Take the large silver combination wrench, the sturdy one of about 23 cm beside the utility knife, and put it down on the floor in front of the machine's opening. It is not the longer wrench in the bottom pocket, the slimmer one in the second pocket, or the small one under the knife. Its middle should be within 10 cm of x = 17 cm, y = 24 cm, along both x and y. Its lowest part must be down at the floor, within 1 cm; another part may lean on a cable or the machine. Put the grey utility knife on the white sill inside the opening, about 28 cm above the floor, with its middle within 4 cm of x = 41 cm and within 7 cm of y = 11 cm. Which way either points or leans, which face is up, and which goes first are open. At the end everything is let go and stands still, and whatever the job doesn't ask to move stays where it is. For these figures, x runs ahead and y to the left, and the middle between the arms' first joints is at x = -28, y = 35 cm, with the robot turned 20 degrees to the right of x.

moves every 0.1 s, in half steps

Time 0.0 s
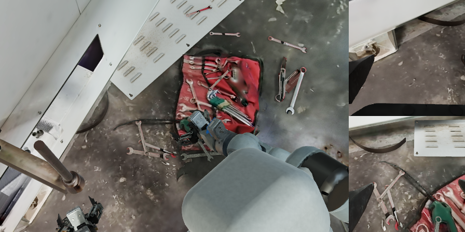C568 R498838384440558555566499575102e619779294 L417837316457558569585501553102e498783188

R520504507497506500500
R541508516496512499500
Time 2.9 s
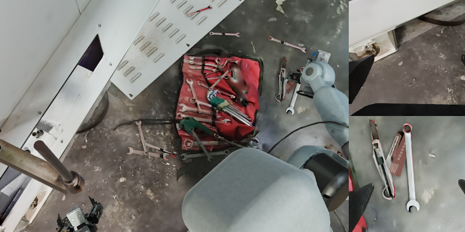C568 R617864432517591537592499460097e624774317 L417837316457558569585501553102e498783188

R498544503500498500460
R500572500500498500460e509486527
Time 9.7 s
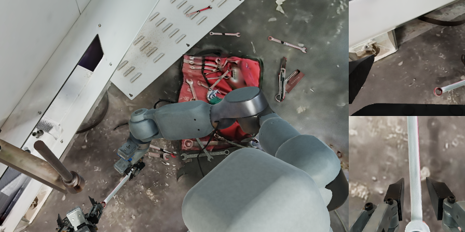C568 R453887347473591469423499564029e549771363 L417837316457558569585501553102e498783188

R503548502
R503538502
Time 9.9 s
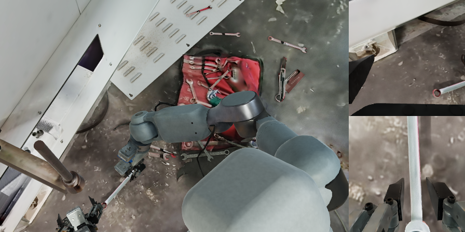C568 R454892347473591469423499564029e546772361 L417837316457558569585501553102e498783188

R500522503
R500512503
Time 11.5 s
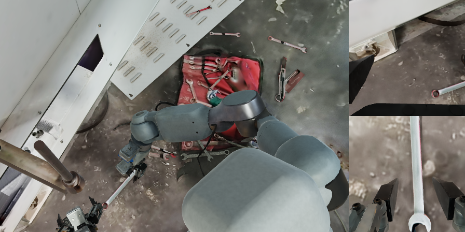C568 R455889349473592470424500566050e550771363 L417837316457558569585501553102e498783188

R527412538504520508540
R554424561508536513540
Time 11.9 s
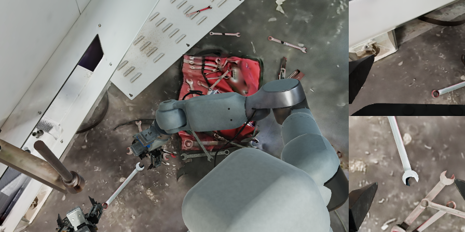C568 R467876364459590485447490584096e577767368 L417837316457558569585501553102e498783188

R583456579507550518507
R586458578508550516500
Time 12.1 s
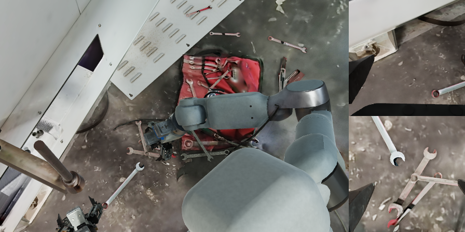C568 R476872373452587496464484592100e591765366 L417837316457558569585501553102e498783188

R590462576508552516500
R590466576508552516500
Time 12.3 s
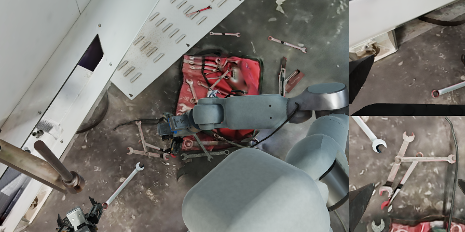C568 R485869381447584509484480597100e603762362 L417837316457558569585501553102e498783188

R594470574508552516500
R596472575509552514500
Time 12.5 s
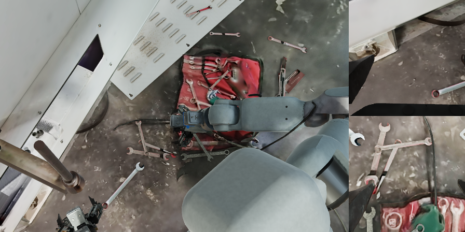C568 R495866389445581522504476597100e613760358 L417837316457558569585501553102e498783188

R599474575509552514500
R598478572508552516500
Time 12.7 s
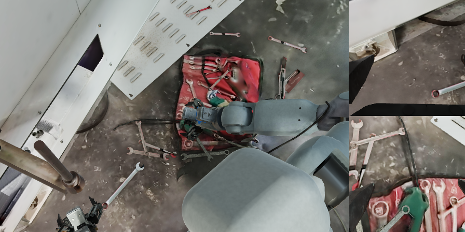C568 R505864397446577535524474594100e620757354 L417837316457558569585501553102e498783188

R603482573509552514500
R605484570508552513500
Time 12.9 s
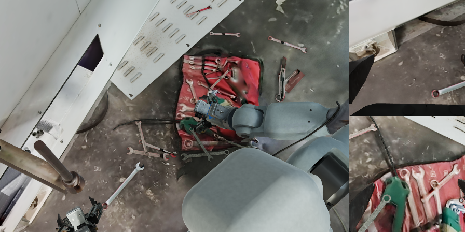C568 R515862405450573547543473586100e625755350 L417837316457558569585501553102e498783188

R605486570509552514500e539496452
R610490571498550509500e535490461
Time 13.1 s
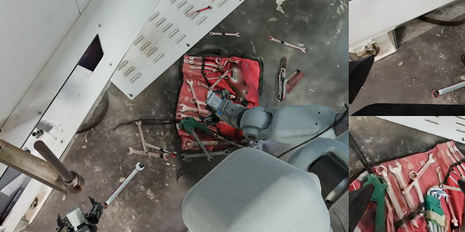C568 R525861411457570556559475577100e628754346 L417837316457558569585501553102e498783188

R618494567485550506500
R621488579484548505500
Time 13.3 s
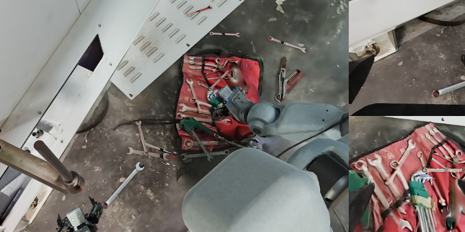C568 R537861418465573559572481566100e631751344 L417837316457558569585501553102e498783188

R620492576485546503500
R622496570485546503500
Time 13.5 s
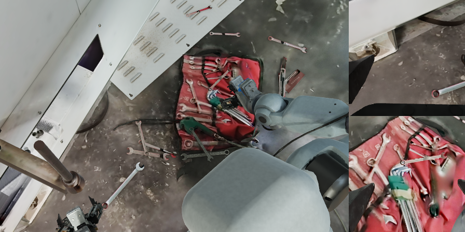C568 R549860425474577559583486554100e633748344 L417837316457558569585501553102e498783188

R625498567482546504500
R629502565483546502500
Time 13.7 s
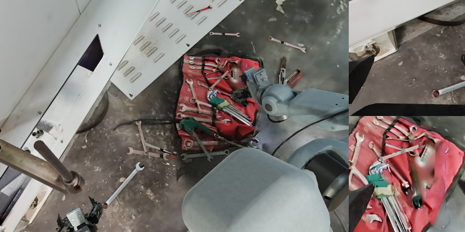C568 R561861430482580557591491541100e634746344 L417837316457558569585501553102e498783188

R629504568485546503500e507500490
R630508561483546502500e503508490
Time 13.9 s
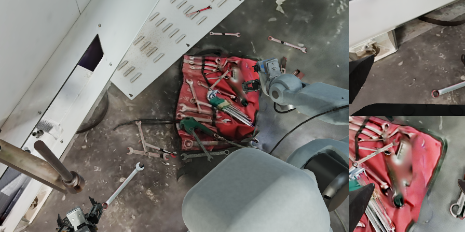C568 R574862436490584553596495526100e635746343 L417837316457558569585501553102e498783188

R632510558482546504500
R629512555485544503500
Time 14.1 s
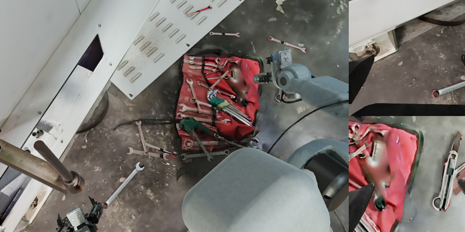C568 R586863441497588548599497511100e634747343 L417837316457558569585501553102e498783188

R624512554485544503500
R597510541488534503500
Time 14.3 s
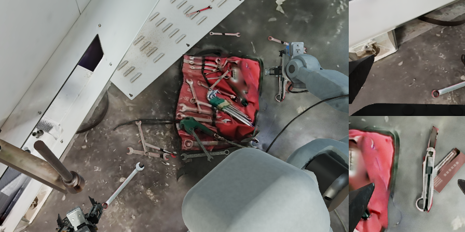C568 R598865445503590543600499497100e633748344 L417837316457558569585501553102e498783188

R573504536493526502500
R537504518497514500500e493496515
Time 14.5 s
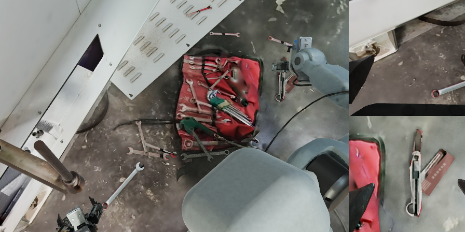C568 R603865447505591541599499490100e632749345 L417837316457558569585501553102e498783188

R514500508e499490512
R502498504
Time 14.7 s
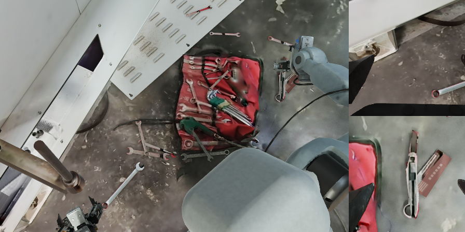C568 R604866448506591541599499489100e632748346 L417837316457558569585501553102e498783188

R499498504
R499496504
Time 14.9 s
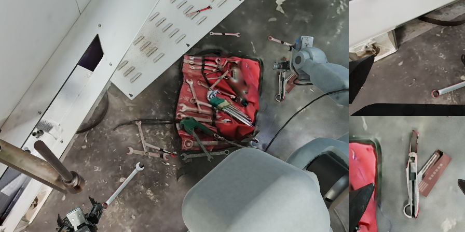C568 R604866448506591541599499489100e632748346 L417837316457558569585501553102e498783188

R499498504
hold
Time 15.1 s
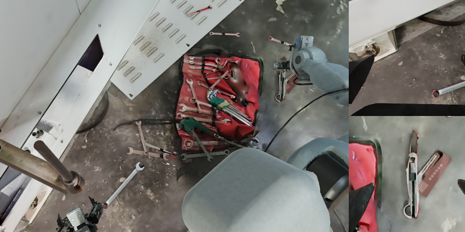C568 R604865448506591541599499489100e632748347 L417837316457558569585501553102e498783188

hold
hold
hold
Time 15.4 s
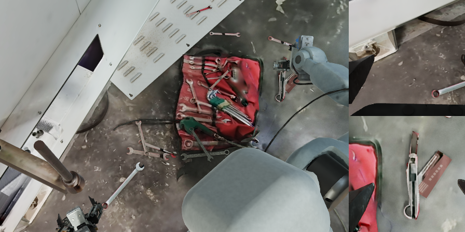C568 R604865448506591541599499488100e632748347 L417837316457558569585501553102e498783188

R500520500500500500460
R500538500500500500460
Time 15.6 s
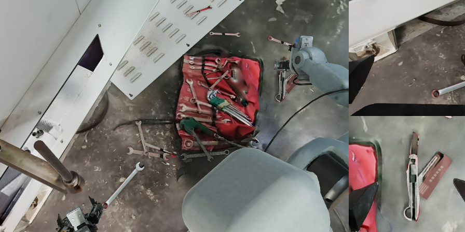C568 R604868448506591541599499489083e630750347 L417837316457558569585501553102e498783188

R500562497499500502460
R500574500500500500475
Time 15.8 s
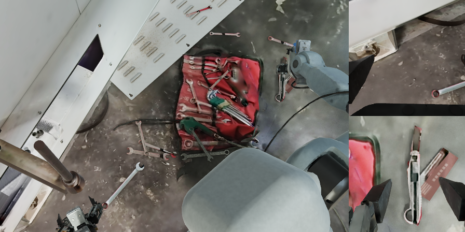C568 R604874448505591541599499489057e627754347 L417837316457558569585501553102e498783188

R503572500500502500487
R502566497500502500495e463532515
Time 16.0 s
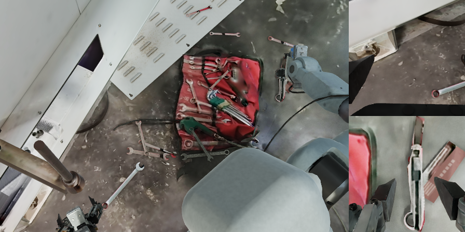C568 R603881448505591541599499489049e624759347 L417837316457558569585501553102e498783188

R506554502e468522516
R506550499
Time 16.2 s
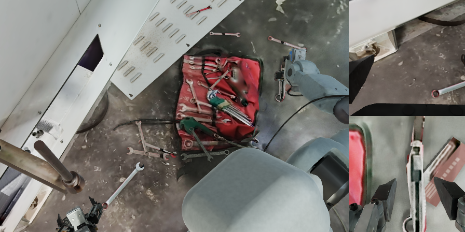C568 R604886448505591541599499489049e620761349 L417837316457558569585501553102e498783188

R503540500
R503532500
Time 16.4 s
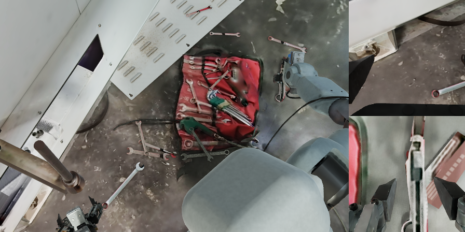C568 R604890448505591541599499489049e618763349 L417837316457558569585501553102e498783188

R504520501
R503514500
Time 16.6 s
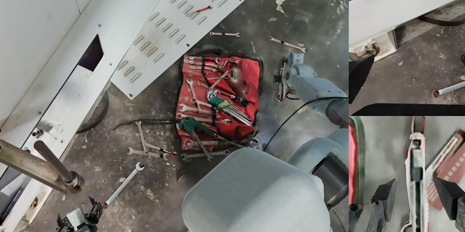C568 R604892448506591541599499489049e616764350 L417837316457558569585501553102e498783188

R503506500
hold
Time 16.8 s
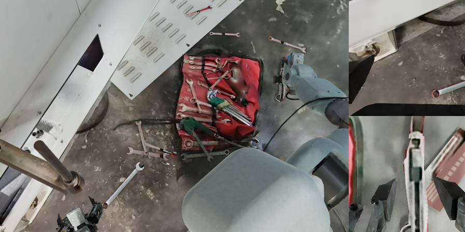C568 R604893448506591541599499489049e616765350 L417837316457558569585501553102e498783188

hold
hold
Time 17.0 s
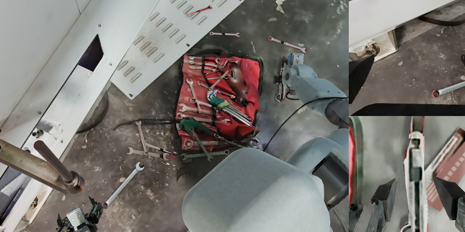C568 R604893448506591541599499489049e616765350 L417837316457558569585501553102e498783188

R500502500499500502460
R500502500499500502460
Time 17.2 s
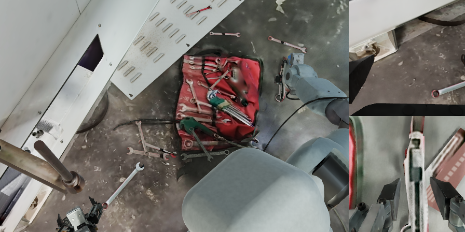C568 R604893448505591541599499489039e616765350 L417837316457558569585501553102e498783188

R500500500500500500461
R498500499500500500474
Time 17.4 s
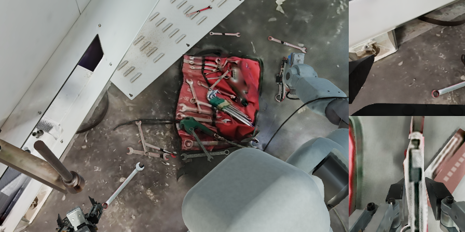C568 R604893448505591541599499489026e616765350 L417837316457558569585501553102e498783188

R498500499500500500474
R500500500500500500474
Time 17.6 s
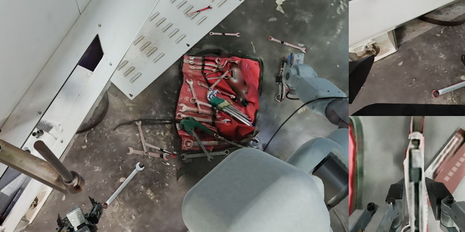C568 R604893448505591541599499489026e616765350 L417837316457558569585501553102e498783188

R500494500
R500486500
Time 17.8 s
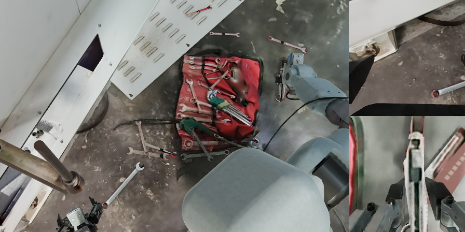C568 R604893448505591541599499489026e616765350 L417837316457558569585501553102e498783188

R500466500
R500450500
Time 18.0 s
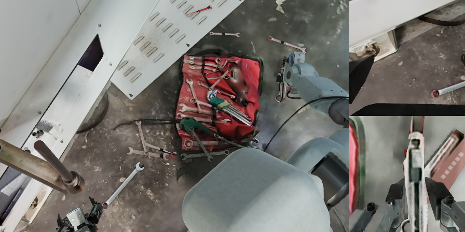C568 R604889448506591541599499488026e619762349 L417837316457558569585501553102e498783188

R495442496
R492440491
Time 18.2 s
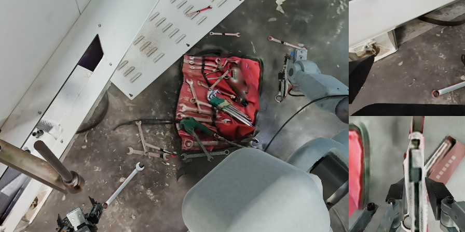C568 R605883447506591541599499488026e623758348 L417837316457558569585501553102e498783188

R492462494
R493484500
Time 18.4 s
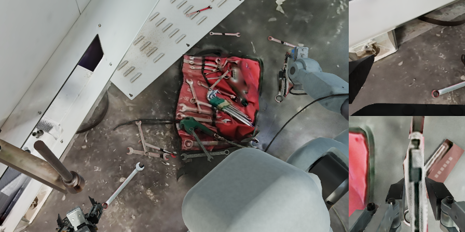C568 R604880447505591541599499489026e626756348 L417837316457558569585501553102e498783188

R496498499
hold
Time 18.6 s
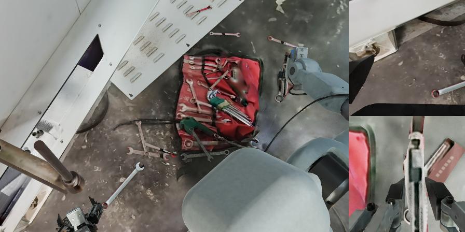C568 R604880446505591541599499489026e626756348 L417837316457558569585501553102e498783188

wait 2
R481490495502490497490
R462480491506480495490
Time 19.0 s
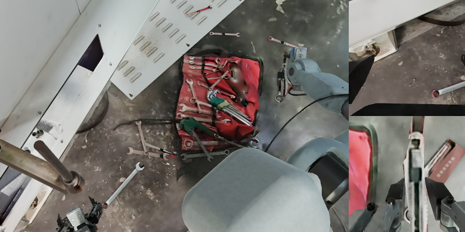C568 R602878446505590543600498493026e627755347 L417837316457558569585501553102e498783188

R428466483513464492490
R407458474517454488490
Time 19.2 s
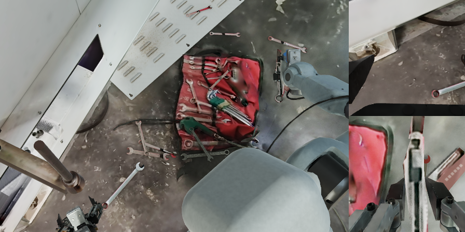C568 R595874445503588548600494506026e629752347 L417837316457558569585501553102e498783188

R388454465517448488490
R384452464516446489490
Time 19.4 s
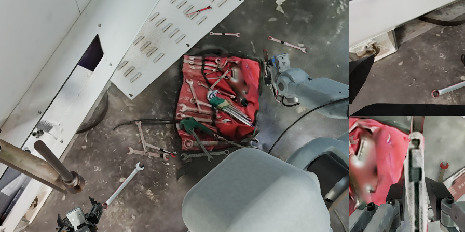C568 R584870442497584554596488524026e631748348 L417837316457558569585501553102e498783188

R387452464517446488490
R388452465517448488490
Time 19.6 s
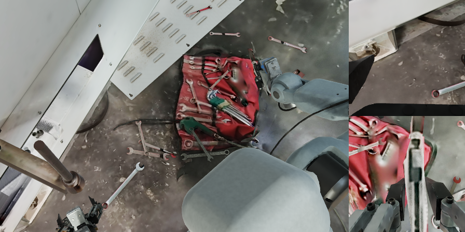C568 R574865439491581558589481541026e632744349 L417837316457558569585501553102e498783188

R388456462517448488490
R390454466518448489490
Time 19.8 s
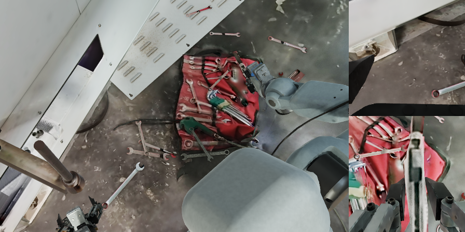C568 R563860436484578561579474555026e632742350 L417837316457558569585501553102e498783188

R389454468518448489490
R389454468517448488490
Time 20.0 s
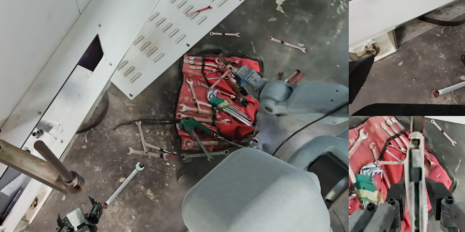C568 R553856433476574562566466567026e632741352 L417837316457558569585501553102e498783188

R389454468517448488490
R390454469518448489490
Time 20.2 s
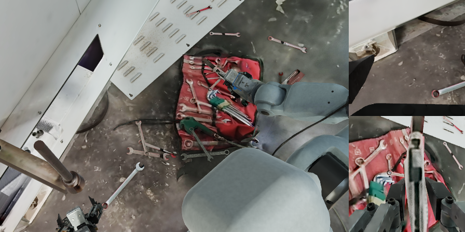C568 R542851430467572562551458575026e631740354 L417837316457558569585501553102e498783188

R391456468518448489490
R391458468517448488490
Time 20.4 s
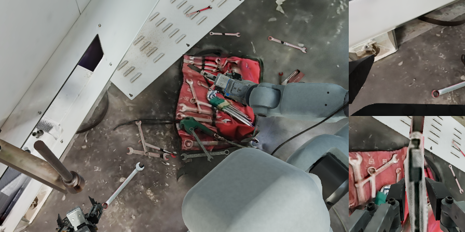C568 R531847427459569559534451580026e630740355 L417837316457558569585501553102e498783188

R392456470517448488490
R393456472518450489490
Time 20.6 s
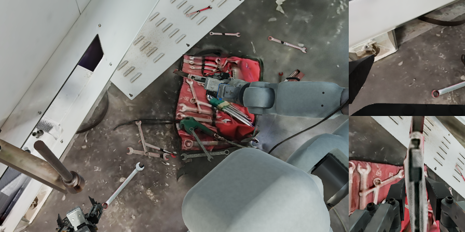C568 R521843424452568556516444582026e628740357 L417837316457558569585501553102e498783188

R383454469516454495490
R372452463513458500490
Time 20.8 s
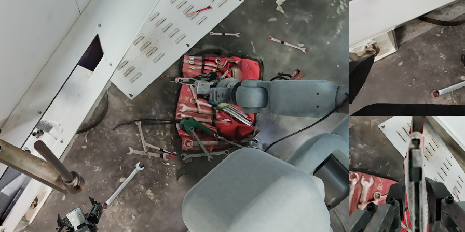C568 R509838421444566551501440580026e625742359 L417837316457558569585501553102e498783188

R367450464513460502490
R367450464513460502490e457540517
